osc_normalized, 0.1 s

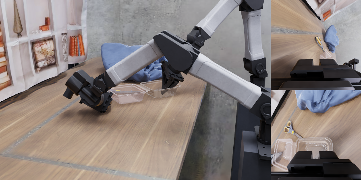R 369 -94 16, 61 -12 -78, -66 -62 -42, 0. L 539 81 10, 25 -91 -32, -39 -40 83, 0. Camera 139 1160 419, 26 -92 -30, -96 -27 -1

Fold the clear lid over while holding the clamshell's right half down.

[0.003, 0.000, -0.010, 0.000, 0.000, 0.000, 1.00, -0.010, -0.013, -0.004, 0.000, 0.000, 0.000, 1.00]
